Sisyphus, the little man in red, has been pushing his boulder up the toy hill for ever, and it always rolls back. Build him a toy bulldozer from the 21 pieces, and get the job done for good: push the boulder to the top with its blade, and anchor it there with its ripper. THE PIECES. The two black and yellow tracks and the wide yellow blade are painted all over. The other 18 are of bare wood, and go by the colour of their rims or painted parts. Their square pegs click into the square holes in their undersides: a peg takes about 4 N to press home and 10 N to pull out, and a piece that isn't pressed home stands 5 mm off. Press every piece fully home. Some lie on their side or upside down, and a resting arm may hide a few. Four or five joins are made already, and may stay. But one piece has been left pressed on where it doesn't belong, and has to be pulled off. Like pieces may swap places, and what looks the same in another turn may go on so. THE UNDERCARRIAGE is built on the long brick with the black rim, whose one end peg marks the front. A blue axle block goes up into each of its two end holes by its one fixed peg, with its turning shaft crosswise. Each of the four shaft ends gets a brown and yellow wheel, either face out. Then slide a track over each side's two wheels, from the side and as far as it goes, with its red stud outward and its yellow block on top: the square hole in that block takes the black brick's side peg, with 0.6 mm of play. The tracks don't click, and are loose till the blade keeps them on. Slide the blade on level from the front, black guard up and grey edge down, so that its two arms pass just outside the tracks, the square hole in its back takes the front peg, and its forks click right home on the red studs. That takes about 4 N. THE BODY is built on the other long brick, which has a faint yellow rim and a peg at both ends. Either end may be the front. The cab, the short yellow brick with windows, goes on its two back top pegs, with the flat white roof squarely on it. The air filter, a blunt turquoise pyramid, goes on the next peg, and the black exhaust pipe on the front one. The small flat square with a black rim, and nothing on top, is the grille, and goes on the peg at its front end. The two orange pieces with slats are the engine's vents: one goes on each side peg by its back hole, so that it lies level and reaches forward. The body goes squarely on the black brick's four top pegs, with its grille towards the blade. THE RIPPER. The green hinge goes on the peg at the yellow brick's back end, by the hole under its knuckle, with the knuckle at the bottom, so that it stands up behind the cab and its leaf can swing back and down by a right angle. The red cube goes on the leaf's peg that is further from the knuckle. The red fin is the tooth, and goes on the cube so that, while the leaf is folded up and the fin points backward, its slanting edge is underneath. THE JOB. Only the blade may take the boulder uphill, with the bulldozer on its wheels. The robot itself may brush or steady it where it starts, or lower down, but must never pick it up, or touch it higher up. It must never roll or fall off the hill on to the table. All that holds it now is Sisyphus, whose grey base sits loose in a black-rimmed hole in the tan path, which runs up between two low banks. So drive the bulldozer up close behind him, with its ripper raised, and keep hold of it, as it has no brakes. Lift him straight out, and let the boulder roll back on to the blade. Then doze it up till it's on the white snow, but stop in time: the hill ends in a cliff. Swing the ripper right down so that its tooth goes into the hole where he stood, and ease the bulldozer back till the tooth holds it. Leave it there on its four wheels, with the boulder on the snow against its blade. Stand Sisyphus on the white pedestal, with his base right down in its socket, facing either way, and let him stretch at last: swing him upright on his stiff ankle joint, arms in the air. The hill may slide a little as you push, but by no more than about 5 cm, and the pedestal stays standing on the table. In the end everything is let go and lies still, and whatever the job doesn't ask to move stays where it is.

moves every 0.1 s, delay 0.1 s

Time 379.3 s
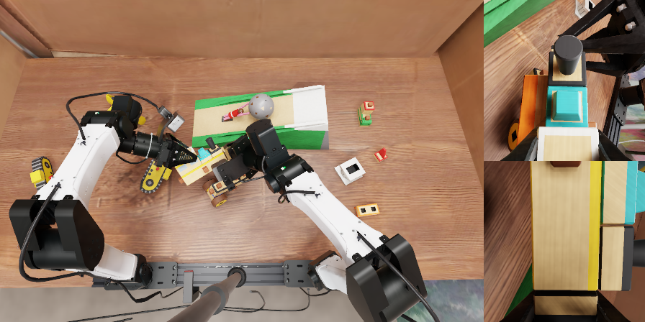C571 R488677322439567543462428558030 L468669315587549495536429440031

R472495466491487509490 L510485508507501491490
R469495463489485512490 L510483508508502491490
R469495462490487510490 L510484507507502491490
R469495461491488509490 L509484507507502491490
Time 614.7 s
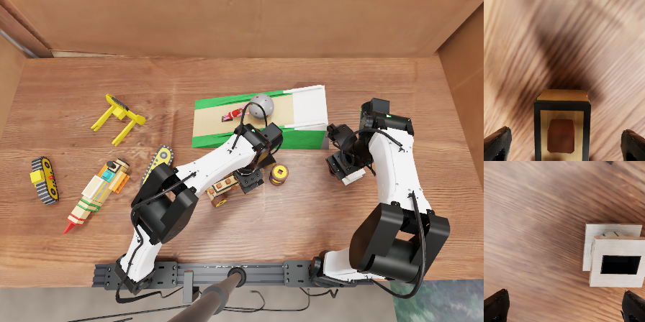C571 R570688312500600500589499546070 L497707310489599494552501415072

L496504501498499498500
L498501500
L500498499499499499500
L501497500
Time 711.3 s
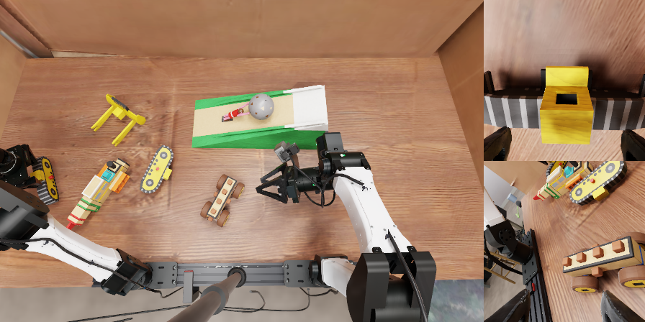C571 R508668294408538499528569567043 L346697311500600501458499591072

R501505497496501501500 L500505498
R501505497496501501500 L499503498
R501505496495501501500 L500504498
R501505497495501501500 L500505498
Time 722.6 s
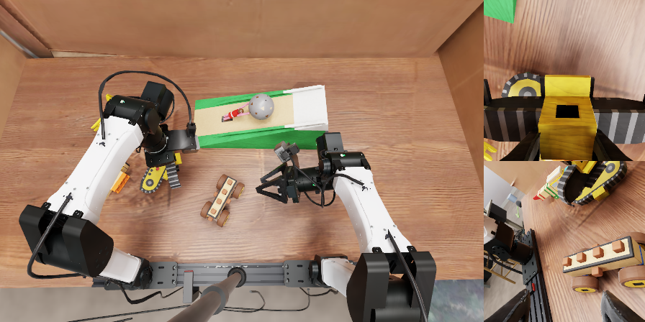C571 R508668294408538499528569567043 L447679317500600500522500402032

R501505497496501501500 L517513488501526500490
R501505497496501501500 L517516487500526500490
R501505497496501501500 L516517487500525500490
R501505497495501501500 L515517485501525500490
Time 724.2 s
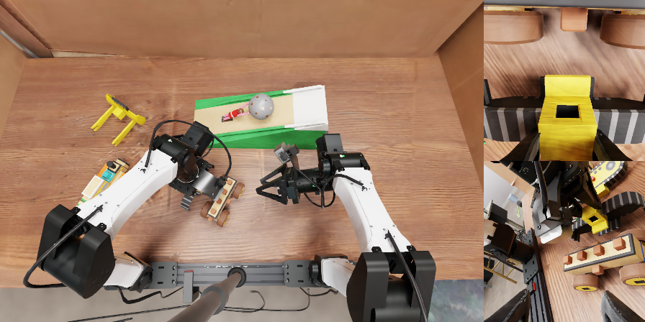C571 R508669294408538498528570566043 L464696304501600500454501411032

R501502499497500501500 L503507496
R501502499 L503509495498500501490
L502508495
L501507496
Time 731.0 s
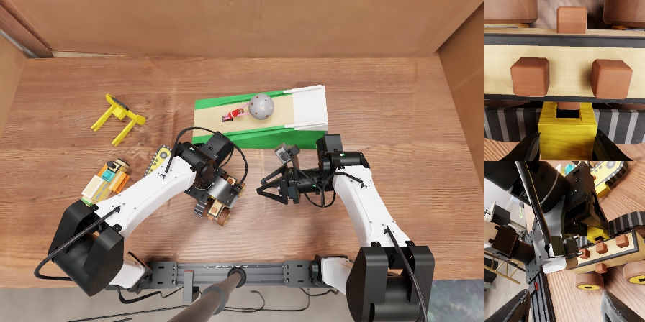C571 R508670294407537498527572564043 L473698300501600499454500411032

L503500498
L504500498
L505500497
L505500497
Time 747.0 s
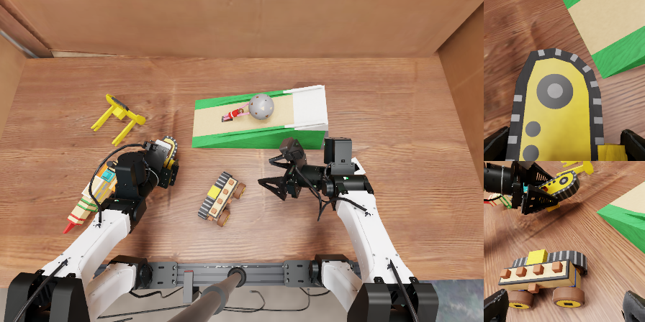C571 R512673305413543526542534584071 L442694325521564574593511464071

R487507504512503498500 L542483509495504473490
R487505504512504499500 L542481508494504473490
R487502502512504500500 L542480507493504474490
R487501502512504502500 L542478506493505474490
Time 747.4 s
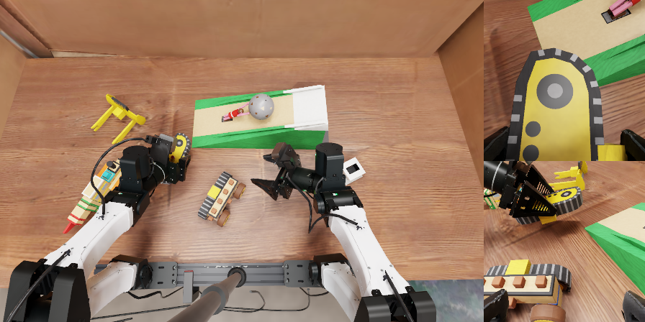C571 R507673308415537536544514589071 L452692326538561569592485463071

R488505501511504503500 L542478504492505474490
R489509499508504503500 L541478503491506475490
R487513501503504502500 L541477502490506475490
R484515504500504502500 L541476501489507476490
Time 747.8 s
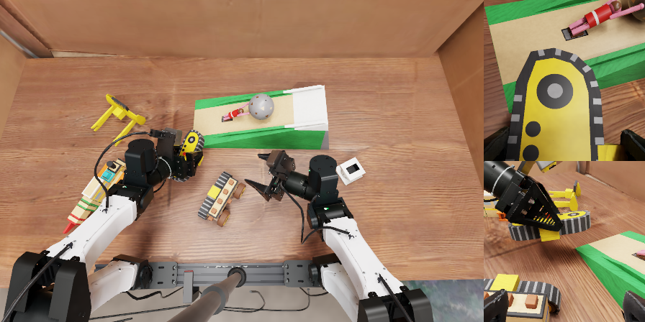C571 R503673308414526544545499589071 L463687327554556563584461462071

R485516506497503501500 L540477498488507476490
R488516506495503500500 L539477497487508477490
R493510505496503499500 L538477495486508478490
R496507503497502499500 L537477494486509479490
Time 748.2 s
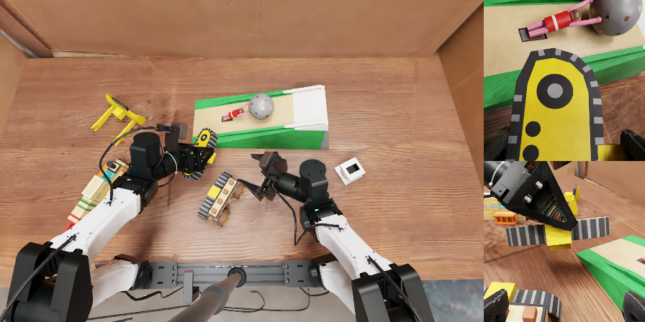C571 R499676309414524545547499588071 L473683327568549554572440465071

R497504503 L529481495489507484490
R497504502 L526483495490507486490
R497504501 L524484496491507488490
R497504501 L522484497493506489490
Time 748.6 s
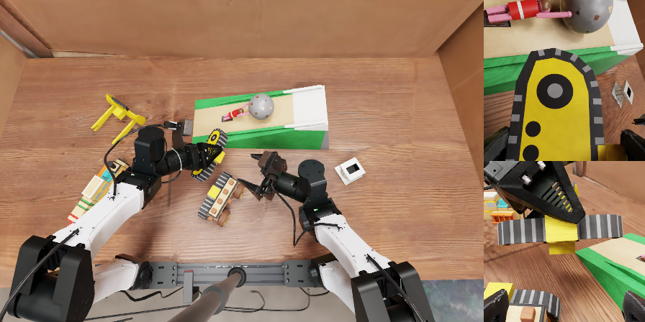C571 R499676309415525546548499588071 L479679325578544545560426470071

R497504501 L520485497493506491490
R497504501 L518487496494506492490
R497504501 L517488497495505493490
R497504501 L515490497495505494490
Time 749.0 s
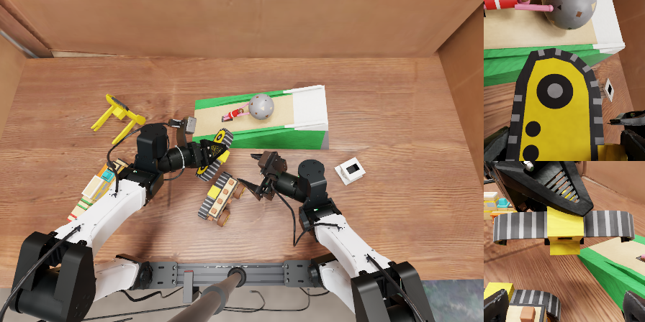C571 R499676309415525546548499588071 L483676324582541540553419474071

R497502501 L514490498496505495490
R498500501 L512493498497504496490
L510497496497504497490
R499499501 L509499496498503498490
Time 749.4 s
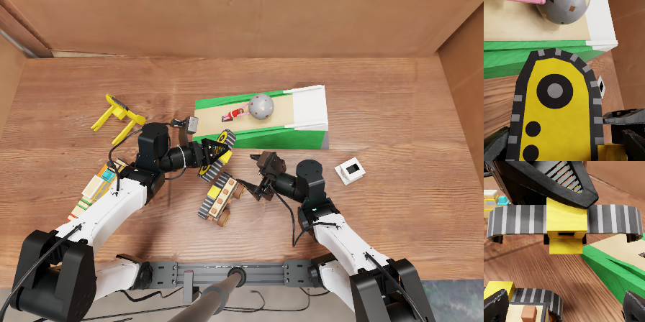C571 R499677309415526546548501588071 L485675323584539537549416476071

L508499497499503499490
L507499497499503499490
L507500498499503499490
L507499498499503499490
L507499498499503499490
R500498501 L507499498499503499490
R500498501 L507499498499503499490
R500498501 L507499498499503499490
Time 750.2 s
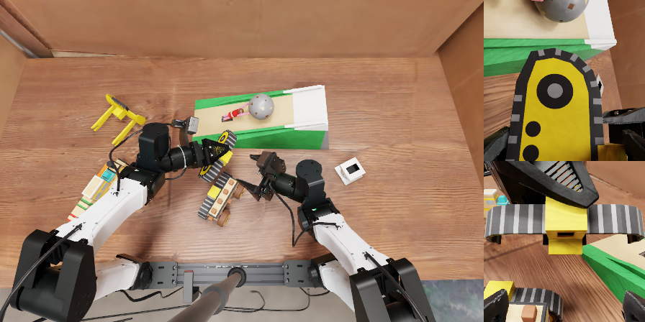C571 R499678309415526546548501588071 L485675323585539536549416477071

R500498501 L506498499
R500498501 L504497500
R500498501 L502496501
R500498501 L501497501
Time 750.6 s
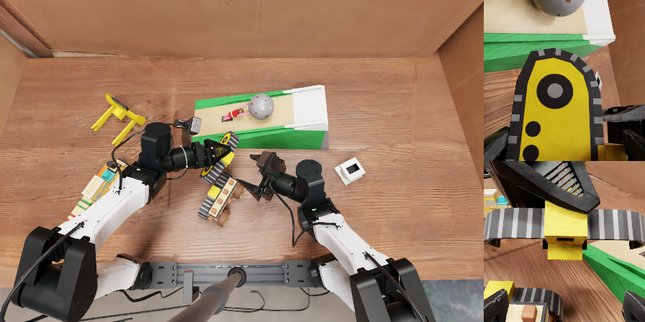C571 R499678309415526546548501588071 L486676322586539534548415477071

R500498501 L501498501
R500498501
R500498501
R500498501
R496495505
R492491509502500499500
R488490511501500498500
R486492511500500496500
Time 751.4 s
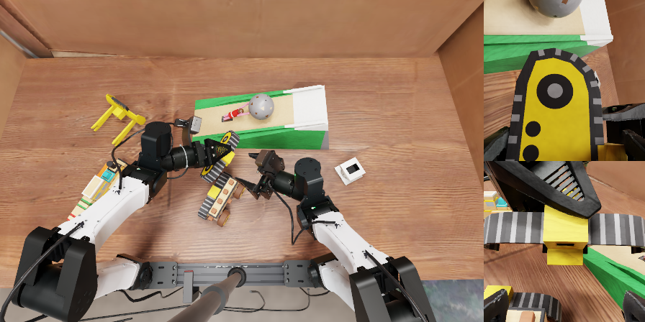C571 R497676311415526546547500588071 L487675322586538534547415476071

R483498511498501494500
R480500513497501493500
R481502513499501495500
R484503513501502497500
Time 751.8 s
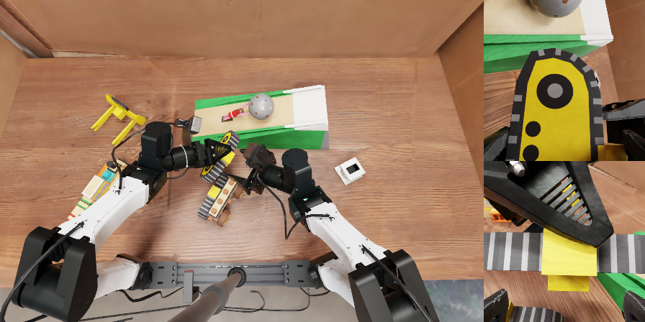C571 R491676313416533543546502589071 L487675322586538534547415476071

R487505511
R488503510
R489501510
R494502506500501500500
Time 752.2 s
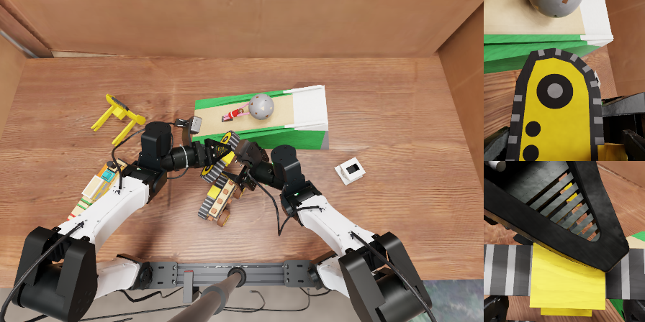C571 R487678316417535544547501588071 L487675322586538534547415476071

R497502502499501500500
R499503500
R500505498499500499500
R501507497
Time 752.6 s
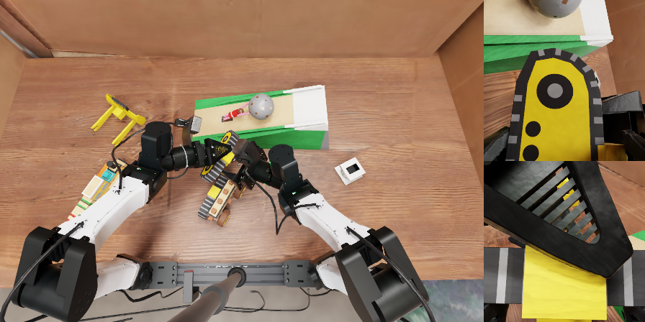C571 R486679317417535544547501588071 L487675322586538534547415476071

R501507496
R501507496
R501507496
R501507496
R501507496
R501507496
R501506497
R500504498
R500503499
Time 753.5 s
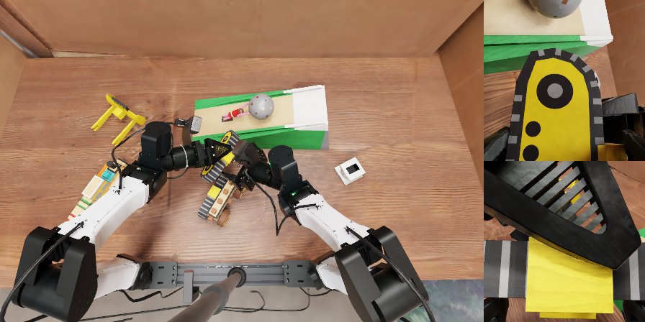C571 R486680316417535544547501588071 L487675322586538534547415476071

R500503499
R501503500
R501503499
R501502499
R501502500
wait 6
R501501500499500500460
R501501499499500500460
R500501500499500500460
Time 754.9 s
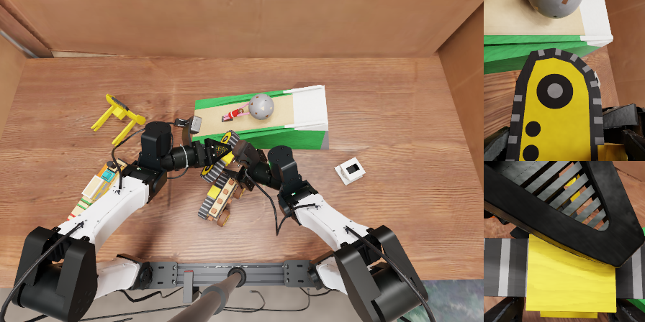C571 R486680316418536544547501588042 L487675322586538534547415476071

R500500499499500500467
R500500498499500500469
R500500498499500500469
R500500498499500500469
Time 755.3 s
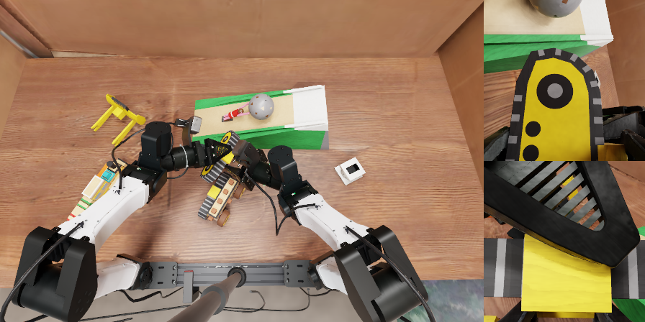C571 R486680316418536544548501588032 L487675322586538533547415476071

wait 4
L500500500501500500514
L500500500501500500514
L497496499502500500512
R498495502 L495492498
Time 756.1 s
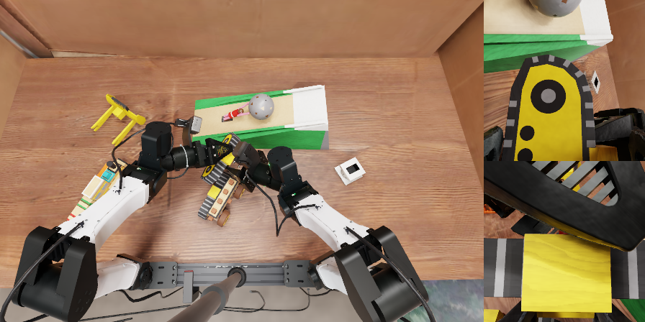C571 R487682315418538543548503588031 L487675322586538533547415476082

R498494502 L492490496503500500500
R499494503 L490486495504500499500
R499495503 L486483494505500499500
R499495503 L483486492503501499500
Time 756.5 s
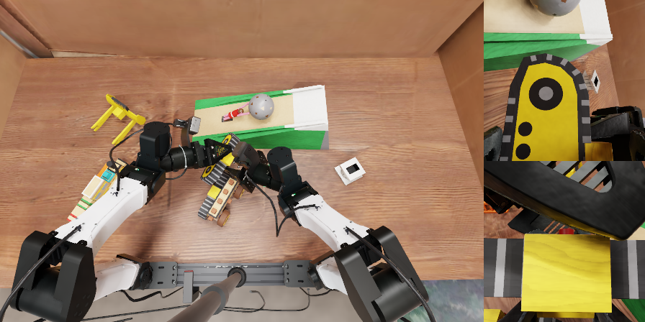C571 R487682315418538543548503588031 L486674322586539534548415477083

R499495503 L483487491503501499500
R499495503 L484489491503502499500
R499495503 L489491492503502499500
R499495503 L491492492503502499500
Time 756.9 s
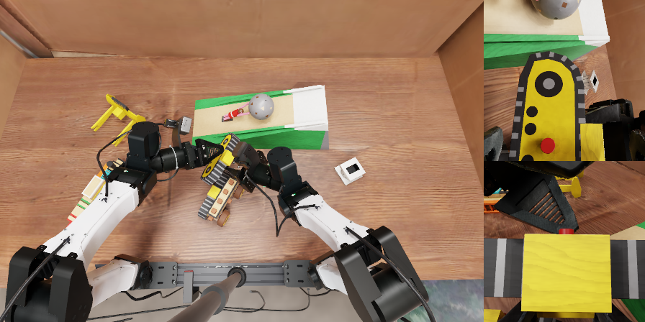C571 R487682315418538543547503588031 L481671320585539535548415477083

R499495503 L491492492503502499500
R499495503 L492493493
R499496503 L493494494
R499496503 L494496494
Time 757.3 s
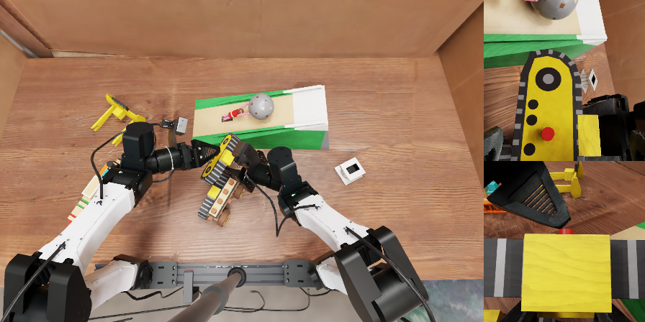C571 R487682315418538543548503588031 L479670319586538534547415476083

R499496502 L494499495501501500500
R499497502 L496502496499501500500
R499496502 L497503496
R500496502 L497502497
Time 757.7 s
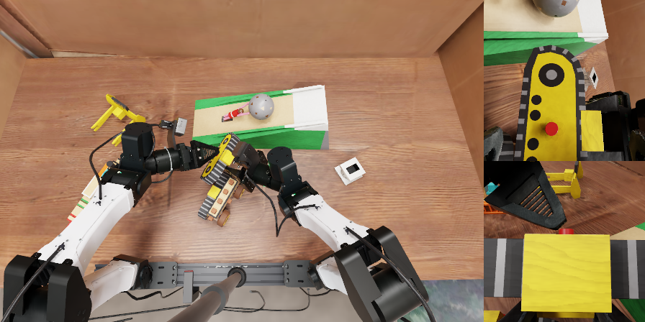C571 R487682315418538543548502588031 L478670319586539534548415476083

R499497502 L497502497
R499496502 L497502497
R500497502 L497502497
R499497502 L497502497
R499497502 L497502497
R499497502 L498502497
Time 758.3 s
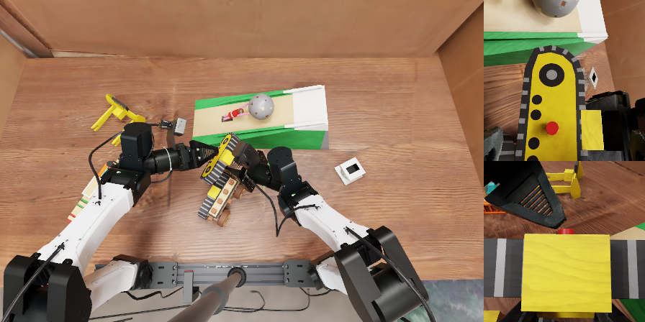C571 R487682315418538543548502588031 L478670319586538534547415476083

R500497502 L499501498
R499497502 L499501498
R499497502 L499501498
R500497502 L499501498
R500497502 L499501498
R500497502 L499501498
R500497502 L499501499
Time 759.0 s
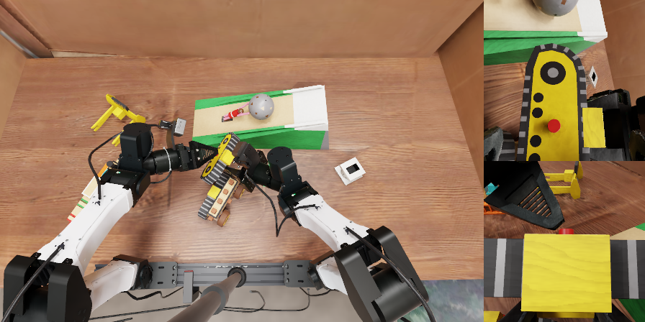C571 R486681315418537543548502588031 L478671319586538533547415476083

R499497502
R499497502
R499497502
R499492505501501501490 L496495499501499500500
R498487508500502502490 L492491498502498500500
R498485510498504502490 L485488498503496500500
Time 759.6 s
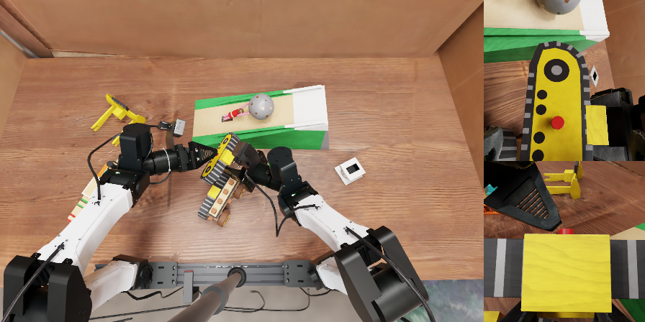C571 R486681315418537543548503588031 L477671318586539533547415477083

R499483511496506503490 L480487498504495500500
R501487510493509502490 L476490497503494500500
R503492510489510501490 L473491496502493500500
R504496510487512501490 L476492495502494500500
